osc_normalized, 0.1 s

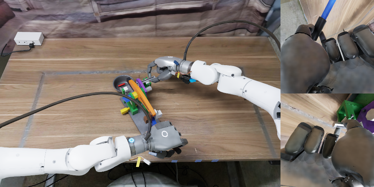R 649 -32 108, -9 51 -86, -97 -23 -3, 10, tips -37 -152 232, -37 -171 232, -14 -141 137, 7 -140 130, 21 -146 122. L 316 -106 124, 20 -28 -94, 58 -74 35, 17, tips -56 157 217, -57 183 218, -25 149 131, -6 151 126, 10 156 118. Camera 37 28 877, 57 -1 -82, -3 -100 0

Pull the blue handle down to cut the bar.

[0.004, 0.000, 0.000, 0.000, -0.002, -0.005, 0.40, -0.023, 0.044, 0.016, -0.017, -0.048, 0.017, 0.000, 0.000, 0.000, 0.000, 0.000, 0.000, 0.000, 0.000, 0.000, 0.000, 0.000, 0.000, 0.000, 0.000, 0.000, 1.00, 0.000, 0.000, 0.000, 0.000, 0.000, 0.000, 0.000, 0.000, 0.000, 0.000, 0.000, 0.000, 0.000, 0.000, 0.000]
